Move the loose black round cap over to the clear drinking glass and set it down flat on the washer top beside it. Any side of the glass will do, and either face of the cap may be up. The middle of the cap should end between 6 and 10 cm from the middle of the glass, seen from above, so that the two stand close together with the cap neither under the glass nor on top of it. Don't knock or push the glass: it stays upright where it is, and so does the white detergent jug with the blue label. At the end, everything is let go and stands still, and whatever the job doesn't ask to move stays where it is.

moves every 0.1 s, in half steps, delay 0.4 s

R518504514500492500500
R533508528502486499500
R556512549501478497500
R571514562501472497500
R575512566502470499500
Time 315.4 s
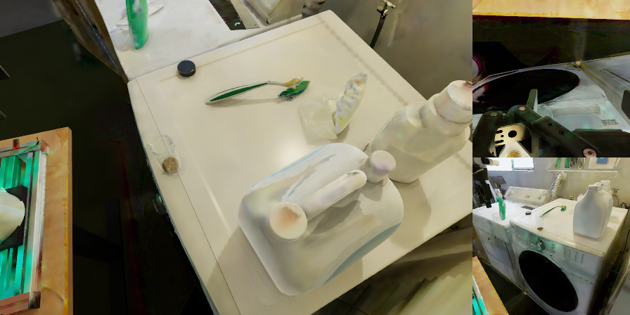C563 R399591324489599498470498595088e293528284

R582512570502468499500
R584512571502466499500
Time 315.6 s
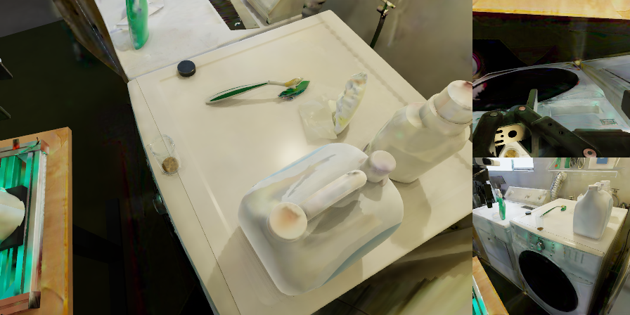C563 R400592326489599498467498594088e295527284

R584512571502466499500
R585512573501466497500
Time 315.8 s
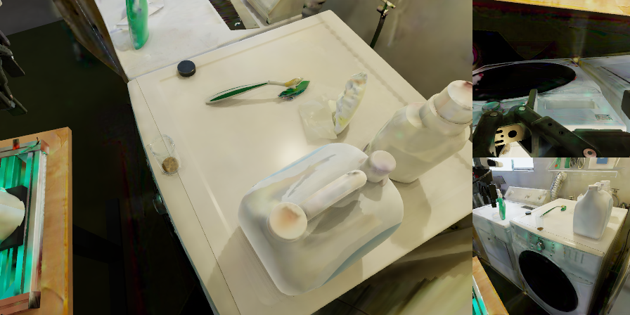C563 R405594330491600498461498592088e299525285

R587512572501466497500
R586510570499466498500
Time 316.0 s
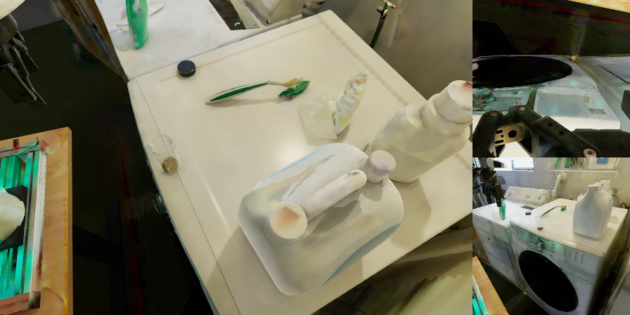C563 R410595334491600498454498589088e305522286

R588512569499466498500
R590512568499466498500
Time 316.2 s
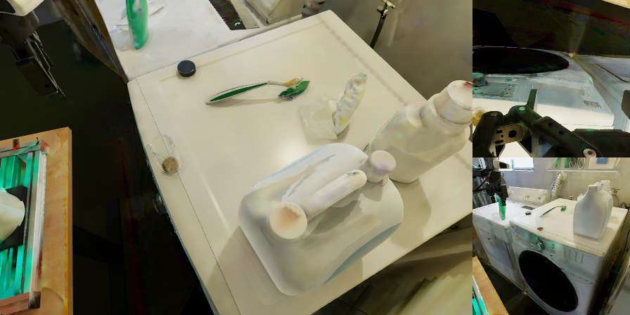C563 R415596339492600498447497585088e311519288

R590514568500466496500
R590518568500466496500
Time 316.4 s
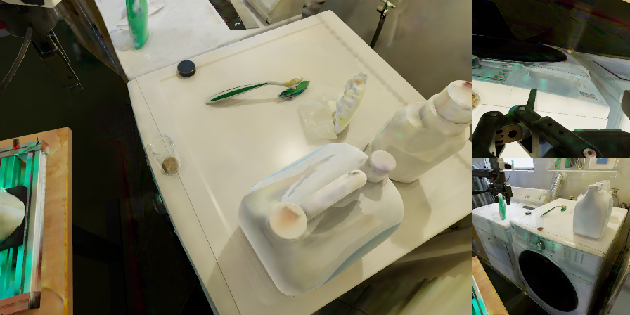C563 R420598344493600499441497581088e318517291

R590520568500466496500
R587522567500466496500
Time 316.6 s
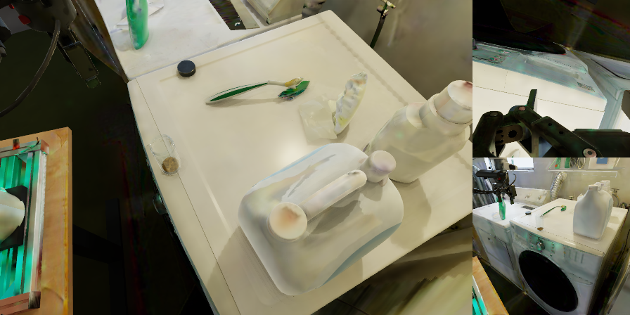C563 R425599348493600499435496576088e324516293

R587526567500466496500
R587530567500464496500
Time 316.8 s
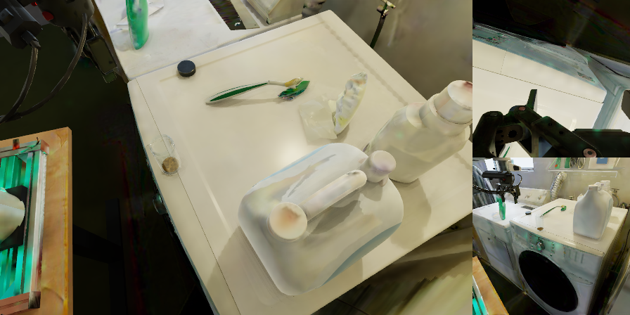C563 R431600353494600499429496570088e330515296

R587532567500466496500
R586538565500466496500
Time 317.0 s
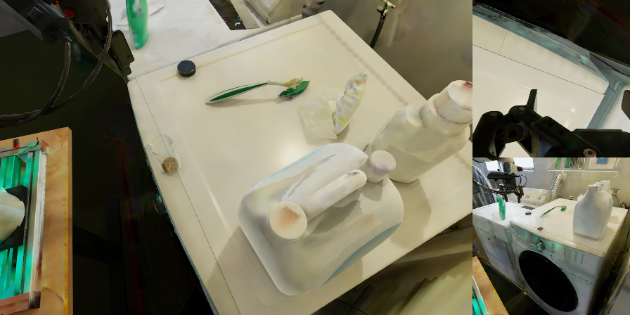C563 R436602358494600499424496564088e336515299

R584544564500466496500
R583546563500466496500
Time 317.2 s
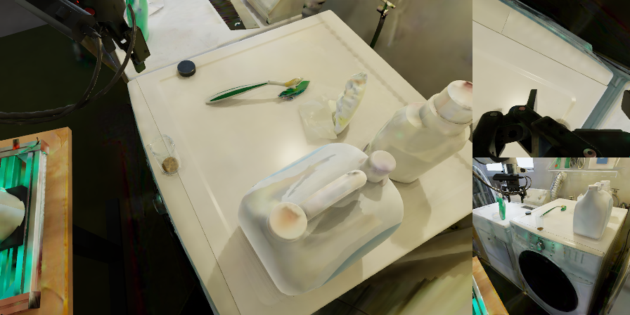C563 R441605362495600499419497558088e342515302

R576546557500468496500
R566542551500472496500
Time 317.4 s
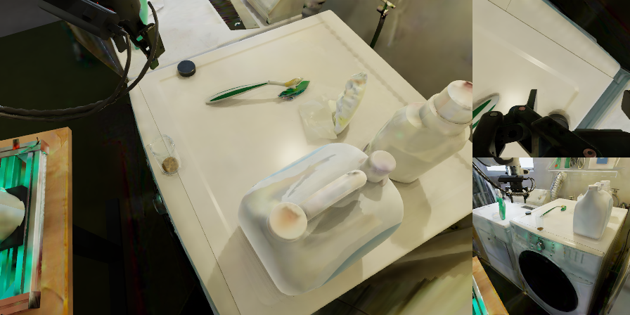C563 R446607366496600499414497551088e348516305

R558536543500476496500
R548528535500478496500
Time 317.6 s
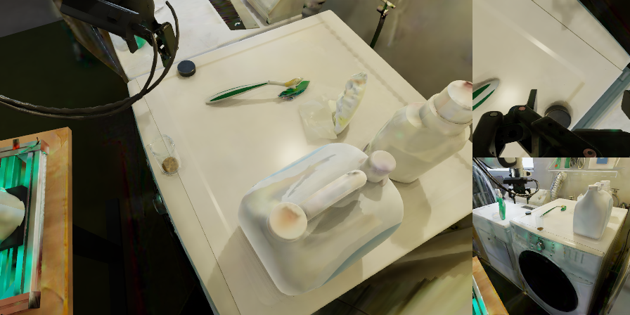C563 R451611371496600500411497545088e353517308

R540522530500482496500
R533512522500486496500
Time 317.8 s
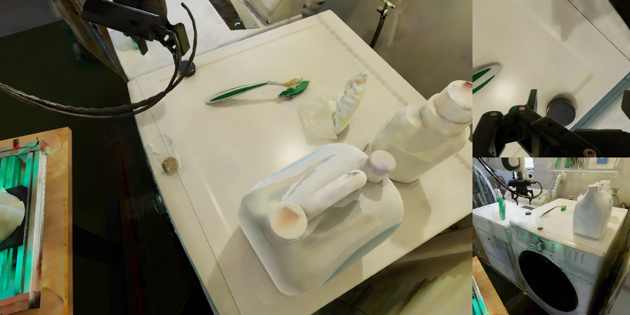C563 R456615374497600500408497538088e359519311

R529510519499488494500
R526508517499490494500
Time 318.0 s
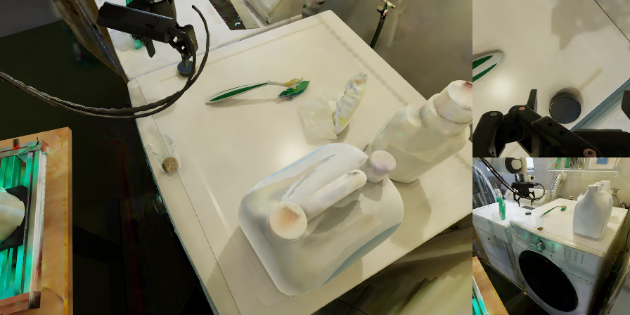C563 R459618377497600500406497533088e362521313

R524510518500490496500
R523510516500490496500
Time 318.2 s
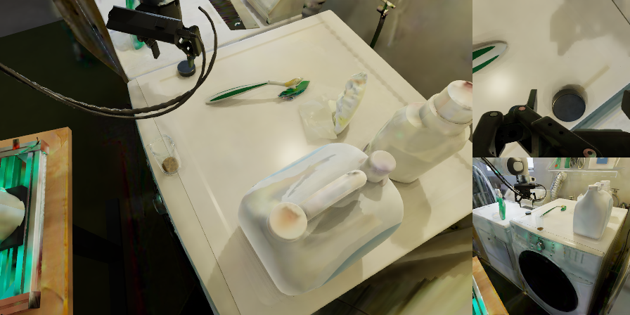C563 R461620378497600500405497530088e365522314

R523512516500490496500
R523510516500490496500
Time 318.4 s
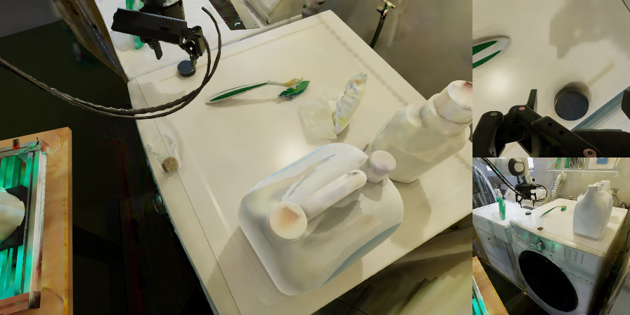C563 R462621379498600500404498528088e366523315

R519506513498492496500
R518502509498494496500
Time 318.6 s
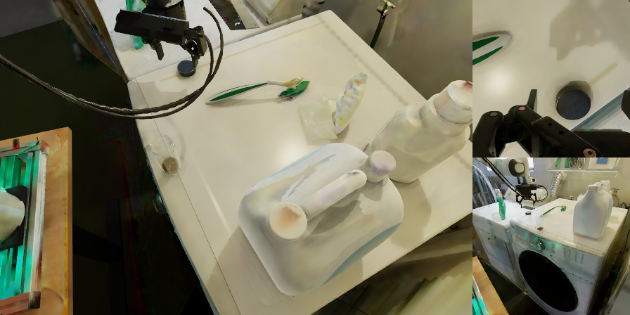C563 R463622380498600500403498526088e367523315

R515498508
R514496507
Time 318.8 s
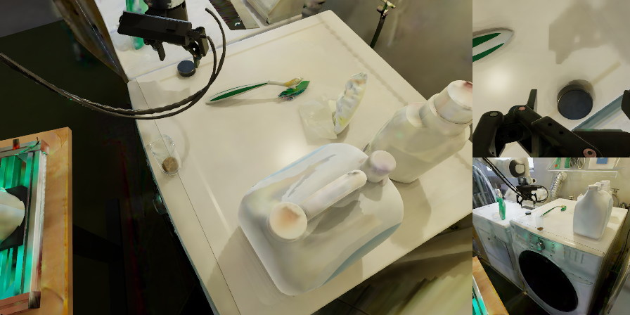C563 R463623381498600500403498524088e368524316

R512496507
R512496507
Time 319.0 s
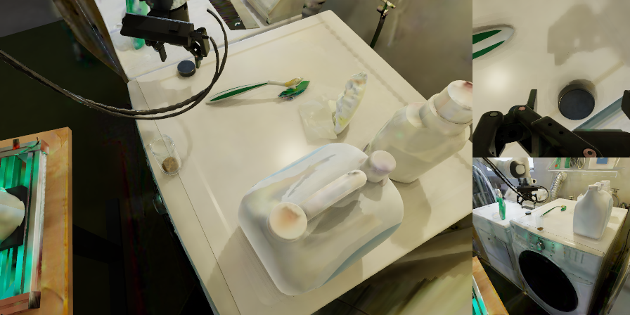C563 R464624381498600500403498523088e368524316

R510498506
R506500504
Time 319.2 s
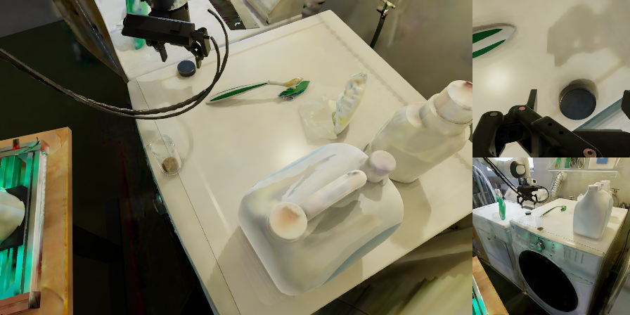C563 R464624381498600500403498523088e369524316

R504500503
hold
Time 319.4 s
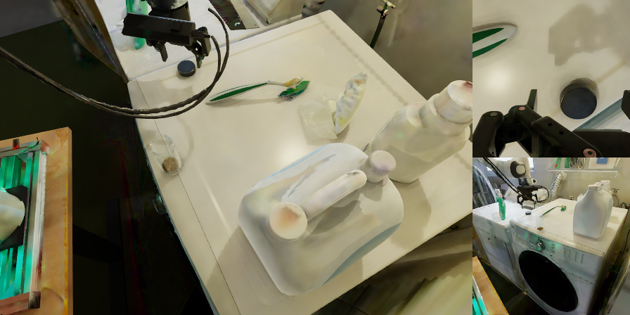C563 R465624381499600500403499523088e369524316

hold
hold
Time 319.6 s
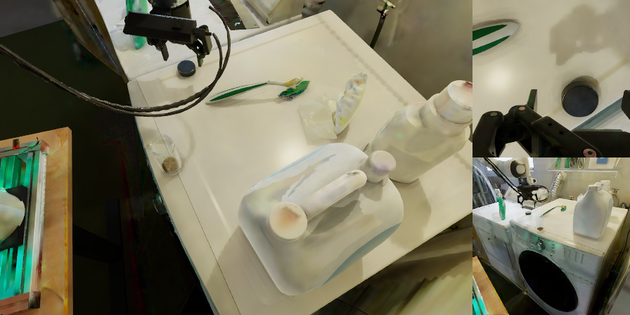C563 R465624382499600499402500522088e369524317

hold
R495508518
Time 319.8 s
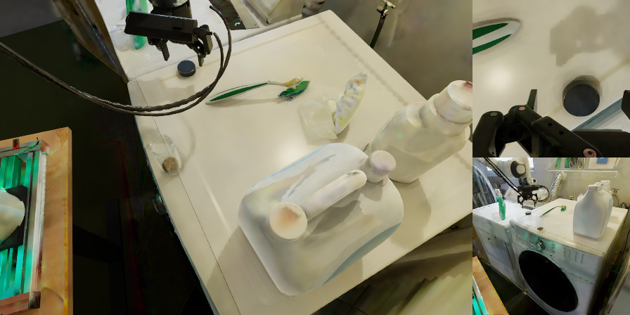C563 R466624382500600499402500521088e369525317

R490516536
R490532540
R493540537
R497542526
R500538518
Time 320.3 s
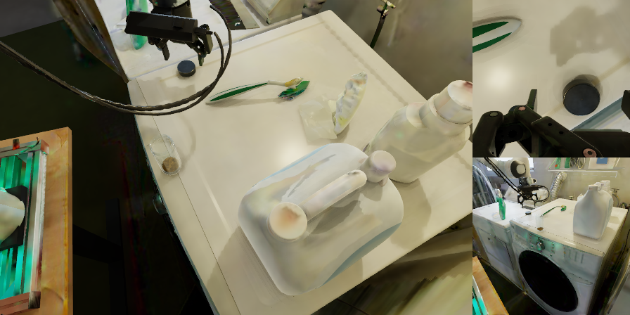C563 R465624383500600499402500521088e370525317

R501526511
R501520506500506500500
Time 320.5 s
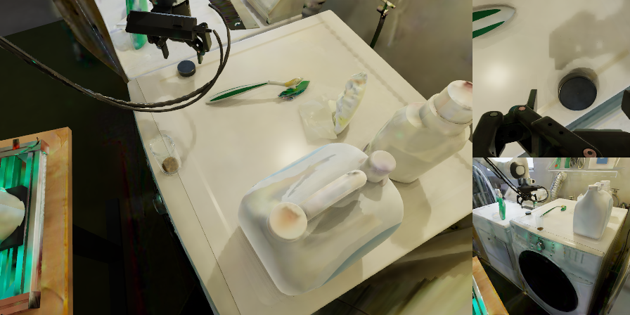C563 R464626386500600500402500520088e370526318

R500516504500506500500
R499516503
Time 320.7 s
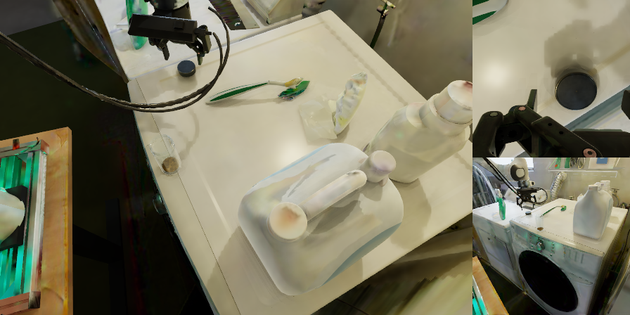C563 R464629388500600500402500519088e372527320

R499518503
R498518501
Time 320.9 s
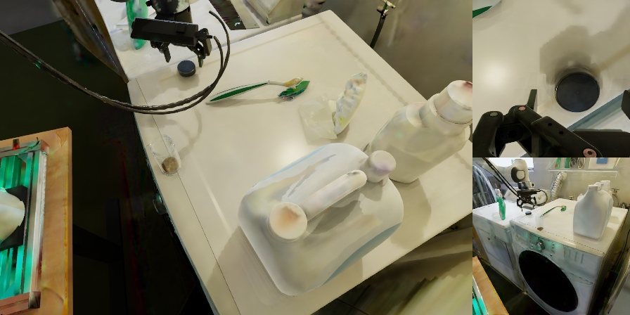C563 R464631389499600500402500519088e373527320

R498516501
R497512499
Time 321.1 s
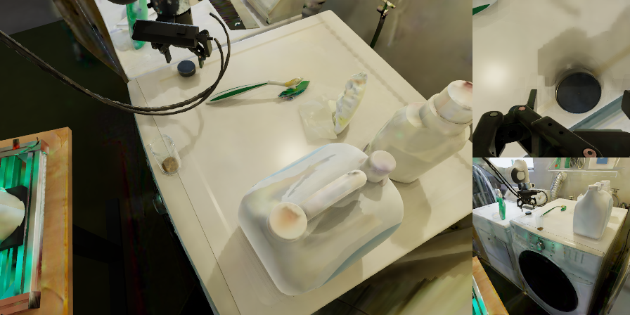C563 R464633389499600500402499519088e373528321

R496506497
R496504497
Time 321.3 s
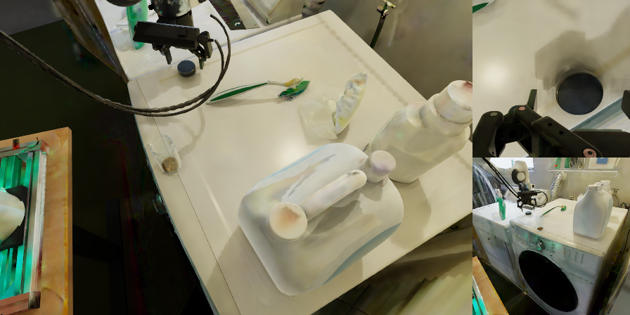C563 R464634390499600500402499519088e374528321

R496502497499506498460
R496502497499506498460
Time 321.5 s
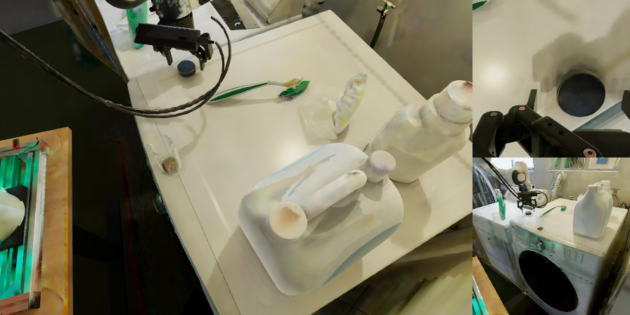C563 R464635390499600500402499519088e374528321

R495502498500504500460
R495502498500502500460
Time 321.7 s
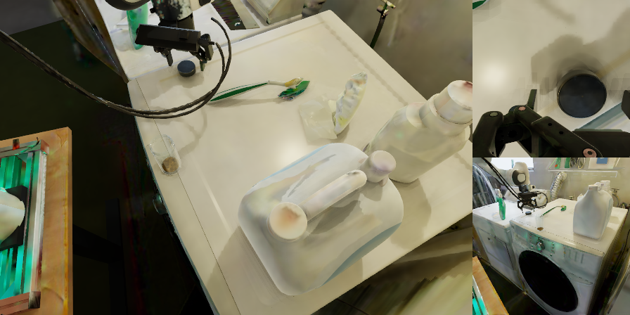C563 R464635390499600500402499519088e374529321

R495502498500502500460
R496500497500500500460
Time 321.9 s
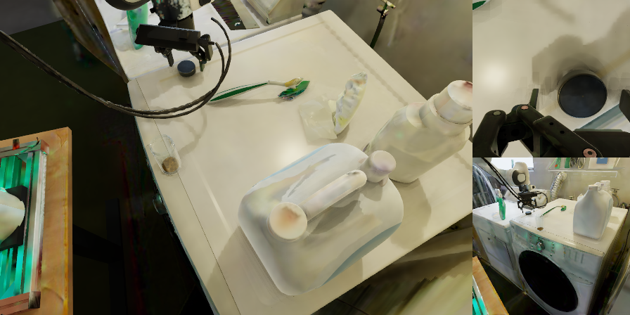C563 R465635390499600500402500520080e374529321

R496500497500500500460
R496500497500500500460
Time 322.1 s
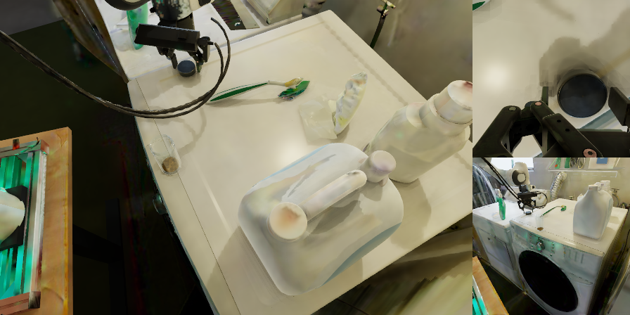C563 R464635390500600500402500521062e374529321

R496500497500500500460
R496500497
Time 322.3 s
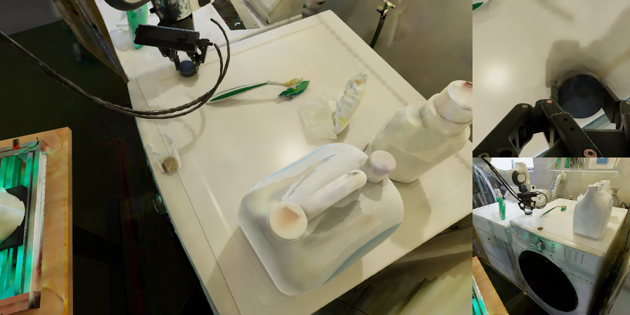C563 R464636390500600500402500522049e374529321

R496500497
R496500497
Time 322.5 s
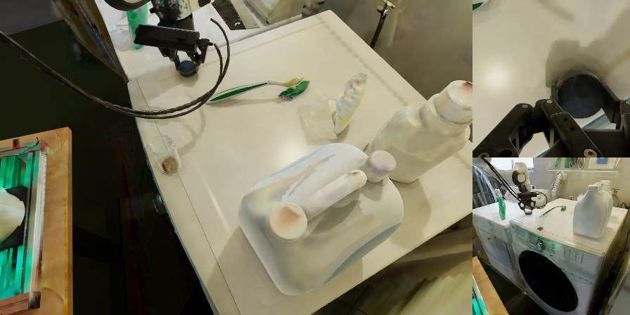C563 R464636390500600500402500522049e374529321

R496500497
hold
hold
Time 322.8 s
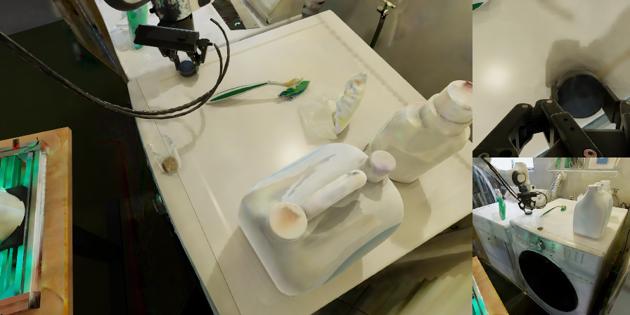C563 R464636390500600500402500522049e374528321

hold
hold
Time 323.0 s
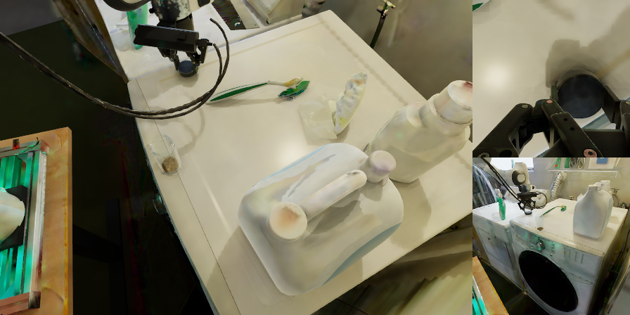C563 R464636390500600500402500522049e374528321

hold
R499476498
